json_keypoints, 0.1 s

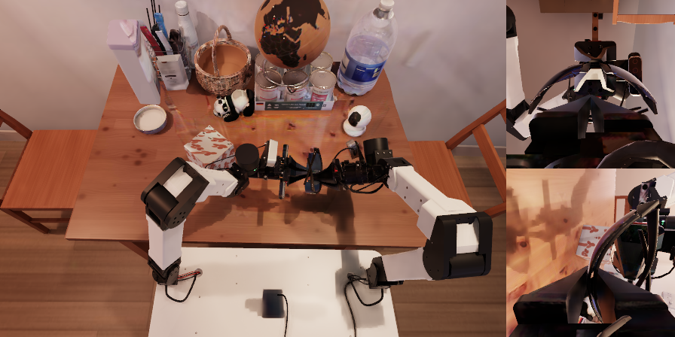R 254 -112 172, 6 92 -40, 4 40 92, 7. L 251 -97 208, -8 -100 4, 100 -8 0, 0. Camera -138 40 942, 48 3 -88, 4 -100 -1
{"right": {"points": [246.5, -222.2, 219.5, 253.1, -117.8, 159.3, 254.0, -107.1, 183.9]}, "left": {"points": [261.1, 22.1, 202.7, 261.2, -98.2, 207.9, 241.2, -96.5, 208.0]}}

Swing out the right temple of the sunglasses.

{"right": {"points": [246.5, -222.2, 219.5, 253.2, -116.4, 162.5, 253.9, -108.4, 180.8]}, "left": {"points": [262.9, 35.7, 228.3, 263.8, -84.5, 234.7, 243.8, -83.0, 234.5]}}
